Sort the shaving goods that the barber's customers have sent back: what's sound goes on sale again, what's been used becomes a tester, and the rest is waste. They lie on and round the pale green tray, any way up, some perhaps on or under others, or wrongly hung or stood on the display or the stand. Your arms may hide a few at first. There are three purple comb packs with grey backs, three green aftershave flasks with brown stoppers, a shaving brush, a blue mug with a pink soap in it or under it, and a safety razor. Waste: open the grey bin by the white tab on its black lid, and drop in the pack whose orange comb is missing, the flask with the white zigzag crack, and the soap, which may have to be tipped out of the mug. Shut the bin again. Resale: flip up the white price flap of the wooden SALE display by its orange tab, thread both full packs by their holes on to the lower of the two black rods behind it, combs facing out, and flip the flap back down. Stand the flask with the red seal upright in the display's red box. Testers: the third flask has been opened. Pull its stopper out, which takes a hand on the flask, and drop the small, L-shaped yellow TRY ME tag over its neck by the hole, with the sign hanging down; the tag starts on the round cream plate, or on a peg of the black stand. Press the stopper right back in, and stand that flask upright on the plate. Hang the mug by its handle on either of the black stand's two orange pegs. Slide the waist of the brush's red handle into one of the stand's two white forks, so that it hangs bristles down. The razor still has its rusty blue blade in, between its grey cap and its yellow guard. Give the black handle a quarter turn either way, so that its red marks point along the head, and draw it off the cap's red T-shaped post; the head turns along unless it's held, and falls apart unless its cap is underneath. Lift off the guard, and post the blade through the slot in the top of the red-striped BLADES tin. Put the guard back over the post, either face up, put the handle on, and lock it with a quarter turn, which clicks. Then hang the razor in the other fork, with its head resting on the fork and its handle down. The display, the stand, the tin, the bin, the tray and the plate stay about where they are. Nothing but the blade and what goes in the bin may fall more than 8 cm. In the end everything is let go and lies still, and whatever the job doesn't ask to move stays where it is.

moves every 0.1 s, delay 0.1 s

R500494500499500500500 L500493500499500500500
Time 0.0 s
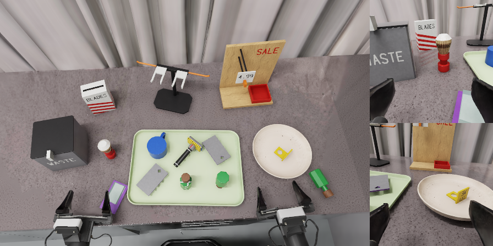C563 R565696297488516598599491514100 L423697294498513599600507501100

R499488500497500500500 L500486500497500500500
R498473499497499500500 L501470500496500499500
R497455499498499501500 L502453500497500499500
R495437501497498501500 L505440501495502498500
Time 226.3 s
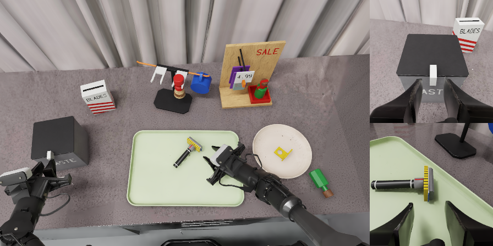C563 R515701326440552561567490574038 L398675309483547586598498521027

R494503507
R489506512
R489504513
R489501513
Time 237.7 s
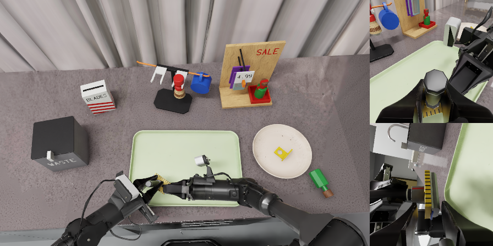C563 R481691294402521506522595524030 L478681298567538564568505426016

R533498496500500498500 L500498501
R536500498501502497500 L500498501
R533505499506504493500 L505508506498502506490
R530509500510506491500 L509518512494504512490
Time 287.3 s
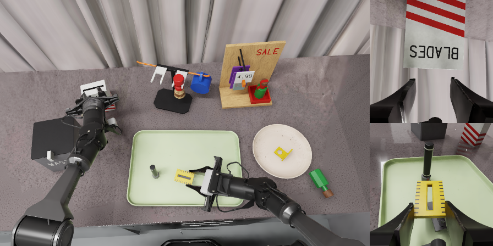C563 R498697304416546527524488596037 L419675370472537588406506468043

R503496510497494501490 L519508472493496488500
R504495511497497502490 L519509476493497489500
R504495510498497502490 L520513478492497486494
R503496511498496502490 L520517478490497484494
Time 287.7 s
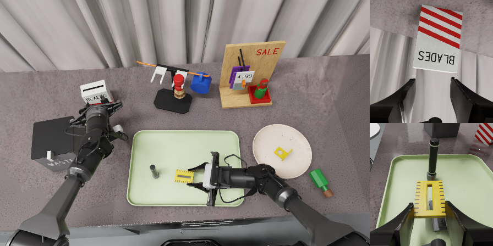C563 R498698305413548514512492599037 L424676361471546584409515461042

R503496512497496502490 L522520477488496481500
R502496511497496502490 L523521478488496480500
R501496510498497502490 L524519481489496480500
R500496510499498502490 L524517483490497480500
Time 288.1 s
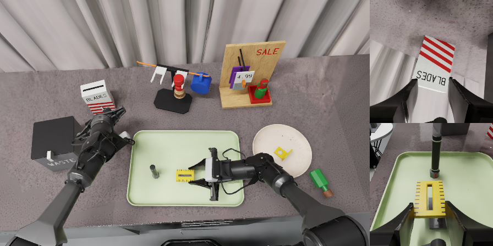C563 R499700306413549502501497600037 L429683352474562574418526450038

R500496511500500503490 L523516485490497479500
R499497512501501503490 L522515486490496479500
R500504508501502502490 L522515487491496479500
R500509504501503501490 L521515488491495478500
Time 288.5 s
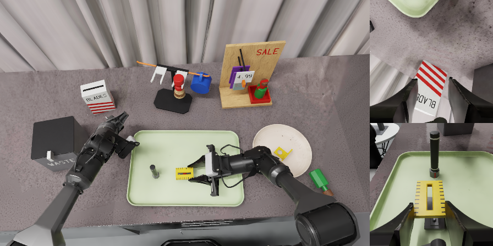C563 R498702309412547496496501600037 L435688344484576563429535439038

R500505502502504501490 L521515488491495478500
R500499502502504501490 L521515489491494478500
R500494504502505501490 L521514489491494478500
R500494504501506501490 L521515489490493478500
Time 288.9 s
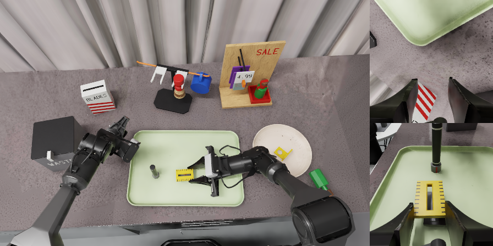C563 R498705308412548495494500600037 L440693337497585552442541429038

R500494504501506501490 L520516488490493477500
R500494504502505501490 L521516487489493477500
R500495504502505501490 L521515487489492477500
R500495504502504501490 L521514487489491477500
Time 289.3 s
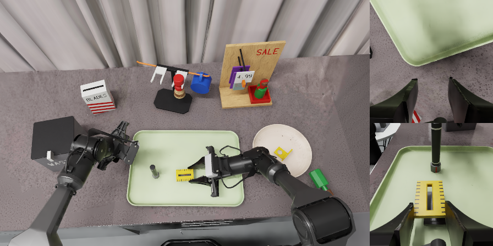C563 R498705309412548496496500600037 L446698330514591539459541419038

R499496503501503501490 L521512486488491477500
R499496502 L521510486488490477500
R499497500 L522505485487490476500
R499498500 L523502485487490476500
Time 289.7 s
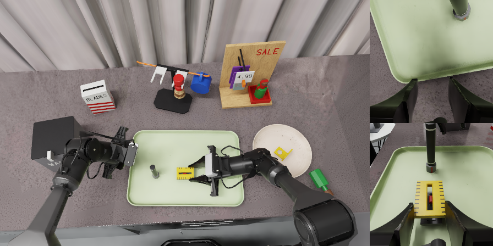C563 R499705310412548499499500600037 L450700324528591530473537411038

L524499485486490476500
L525498485486489476500
L525497485485489476500
L524496486485489477500
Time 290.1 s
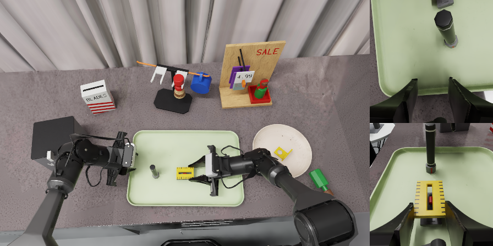C563 R498704310412547500499500600037 L455699317544587521487529405038

L520497491488490481500
L519497493489491483500
L519497496490492484500
L518497496490492484500
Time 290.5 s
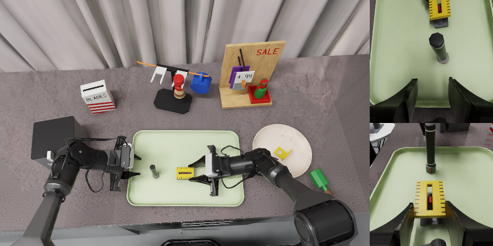C563 R498704310412547500499499600037 L459697313554583516497521402038

L517497497491492485500
L516498498491493486500
L516498498491493487500
L516498498491493487500
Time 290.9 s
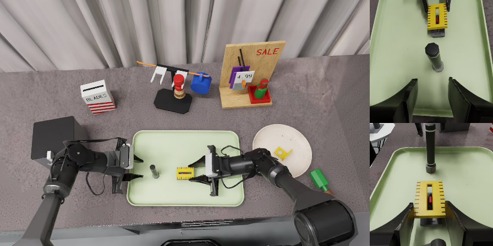C563 R498704310412547500499499600037 L461697310560579513502515401038

L515498498491493487500
L513498500493494488500
L512498502494495490500
L511499503495495491500
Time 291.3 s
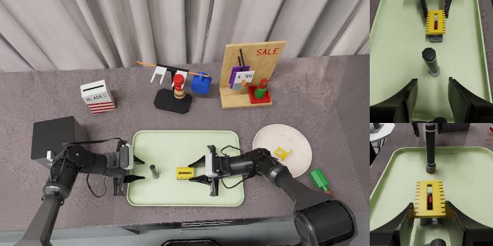C563 R498704310412547500499499600037 L463696309563577513505512401038

L511499503495496491500
L511499503495496491500
L511499503495496492500
L510499503496496493500
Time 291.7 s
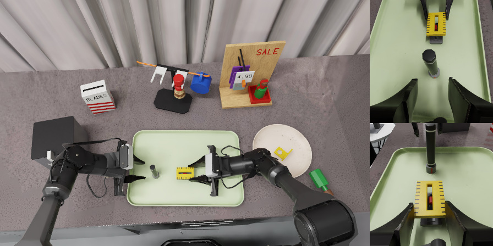C563 R498704310412547500499500600037 L463696309564576513506511401038

L507500503496497494500
L505500503497498496500
L503500502
hold
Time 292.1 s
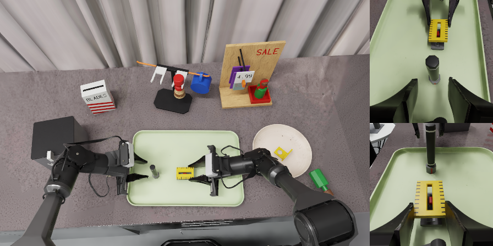C563 R498704310412547500499499600037 L465696309568572512510508401038

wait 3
R500501501
R499502502
R499504501
R499507501
R500509500
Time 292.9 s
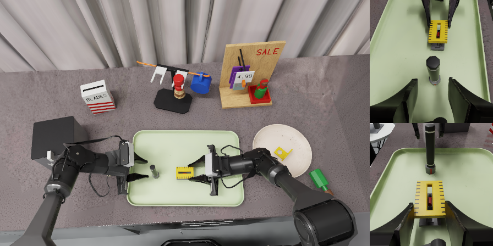C563 R498704310412547500499499600037 L465696309568572512510507401038

R500511500
R501513499
R501514498
R502514498
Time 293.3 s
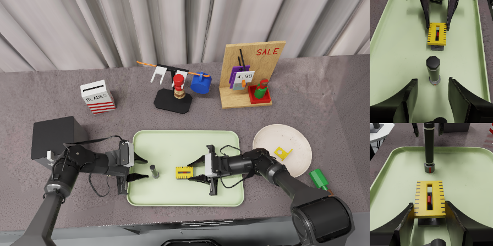C563 R498706311411546500499498600037 L465696309568572512510507401038

R502514498
R502511498
R502509498
R502507498
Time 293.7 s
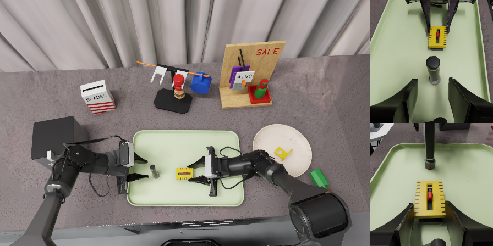C563 R498708310411546500499498600037 L465696309568572512510507401038

R502506498
R502506497
R502506497
R501505498
R501504499
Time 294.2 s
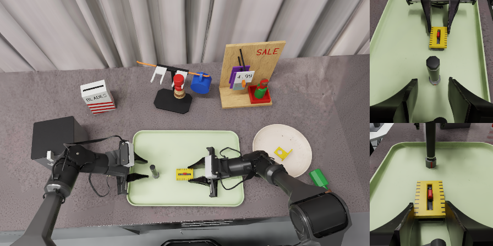C563 R498709310412547500499499600037 L465696309568572512510507401038

R501502500
hold
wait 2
L507506500498503499500
L513511500497506498500
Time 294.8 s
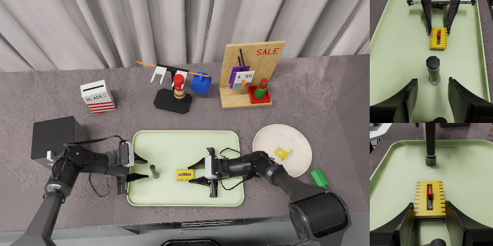C563 R498710310412547500499499600037 L465696309568572512510507401038

L514512500497506498500
L514511500498506498500
L513509501499506499500
L512508501499505499500
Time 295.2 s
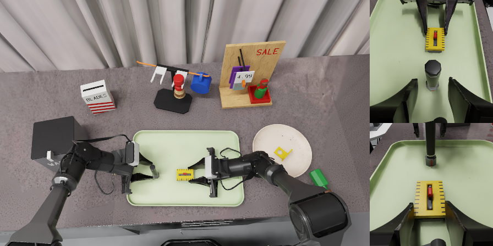C563 R498710310412547500499499600037 L469700309570571505505501400038

L510507501500504499500
L507504501501503499500
L506504500
L507504500501503499500
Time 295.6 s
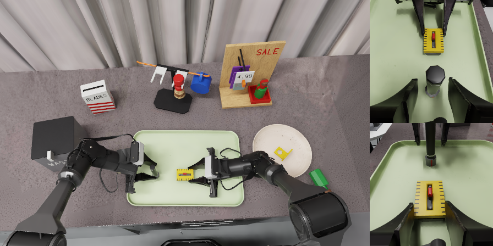C563 R498710310412547500499499600037 L471703310571571501502499400038

L508505499
L508506498499503499500
L506503498
L504502498
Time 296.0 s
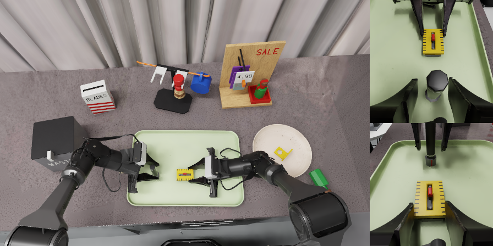C563 R498710310412547500499499600037 L473705310571570499500498400038

L502500499
L502499499
L502499499
L502498499
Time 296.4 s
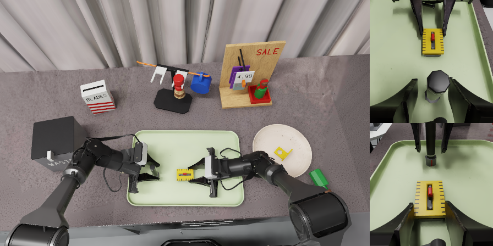C563 R498710310412547499499499600037 L474705310571570498500497400038

L502499499502501500469
L501499499501501500469
L500499500501500500482
L500499499501500500492
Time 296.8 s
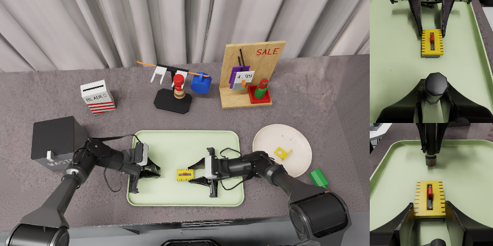C563 R498710310412547499499499600037 L474705309571570498499498400016

L500499499501500500492
L500499499500500500492
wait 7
R500501500 L499489500500498500490
R501501500 L499477500501495501490
L507468500502496500490
L515464500503498500490
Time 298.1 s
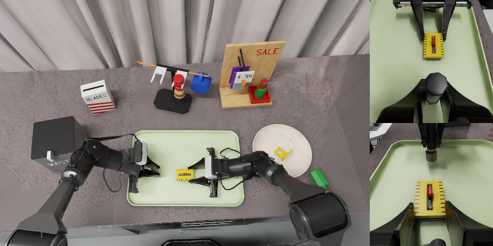C563 R498710310412547499499499600037 L474701310571570502502500400016

L528472498501503500490
L536481497499506500490
L538489498498507500490
L536496500497507500490
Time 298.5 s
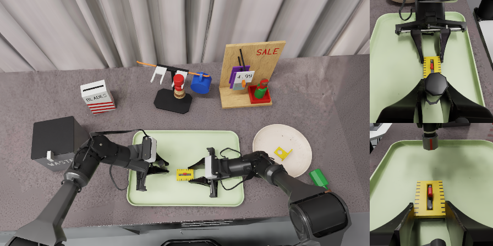C563 R498710310412547499499499600037 L484691309572569500497503400016

L532500502497506500490
L528501503498505500490
L520501503499503500490
L516503504500502500490
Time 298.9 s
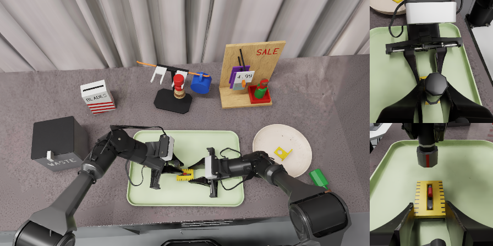C563 R498710310412547499499499600037 L495691308572569491488500401016

L513505505
L512505506501501500490
L509506507
L505506508
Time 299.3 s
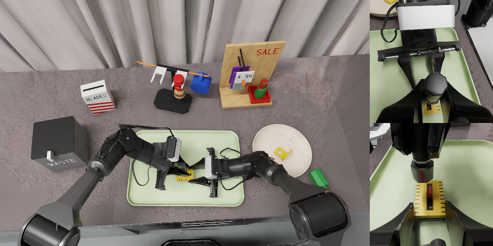C563 R498710310412547499499499600037 L498693307571569488485498401016

L503507509501498500490
L502508508
L502510507
L502507507
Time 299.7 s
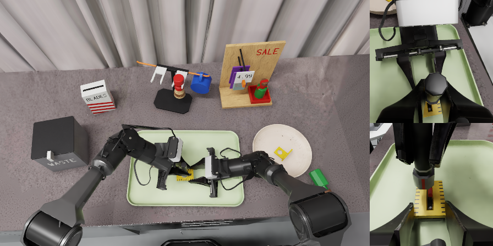C563 R498710310412547499499499600037 L498695307571570487484497401016

L502504507501497499490
L502502507501497499490
L502501507
L502501507
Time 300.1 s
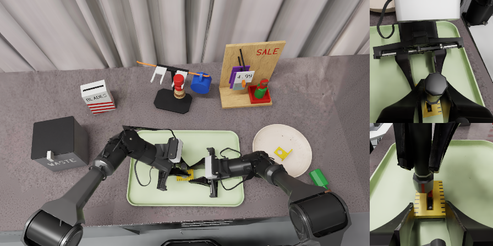C563 R498710310412547499499499600037 L498696307571570487485497401016

L502500507
L502500506
L501500504
L501500503
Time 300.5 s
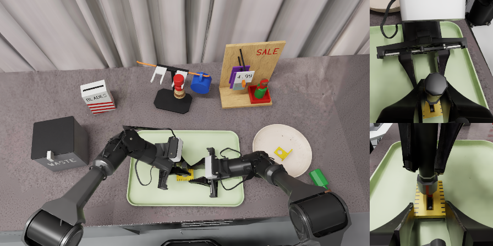C563 R498710310412547499499499600037 L498697308571569489487498401016

L500499501
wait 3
L499502502
L499505502
L499507502
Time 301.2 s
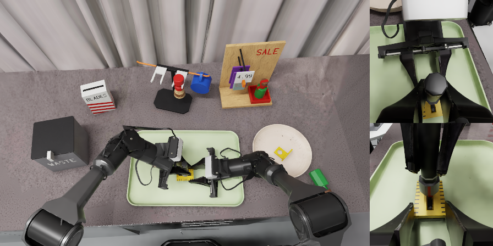C563 R498710310412547499499499600037 L499697309571569489487499401016

L499509501
L498511500
L498511499
L498511499499500501490
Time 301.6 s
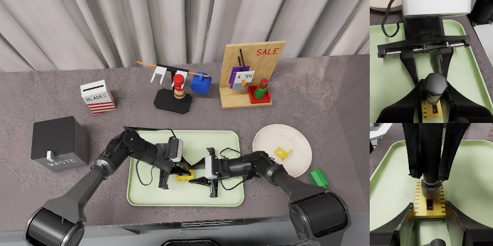C563 R498710310412547499499499600037 L499698309572569490487499401016

L497512499499500502490
L497512499499500503490
L497511499498500503490
L497511499498500503490
L497511499498500503490
L497511499
L497511499
L497511499
L497510499
L498509499
L498509499
L498509499
L498509499
L498509499
L498509499
L498509499
L498509499
L498509499
L498509499
L499500499499500501490
L499491499
L500488500500500500490
